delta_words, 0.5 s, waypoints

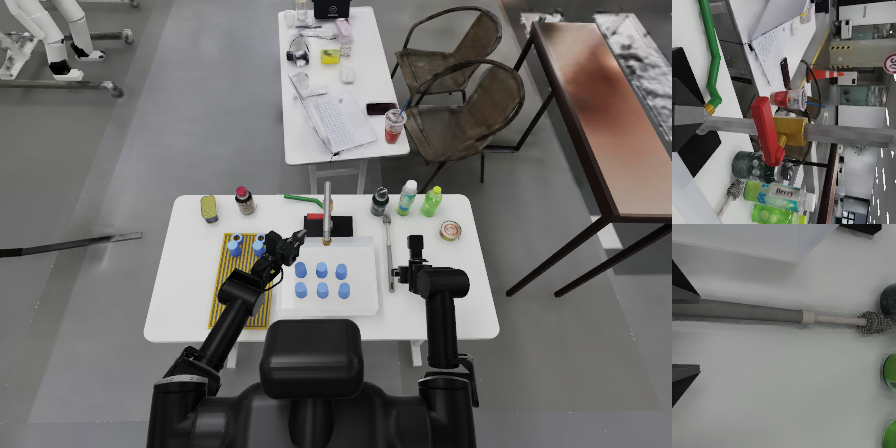R 248 1186 487, -8 89 45, 100 7 4, 47. L -99 1112 590, 56 23 79, 82 -6 -57, 0. Camera 1252, 1 87 49, 100 -1 0

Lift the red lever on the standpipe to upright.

R left 26 down 1 away 72 tipnear 16 cw 2 tipright 4 close 1 L right 33 up 10 away 30 cw 4 tipleft 4
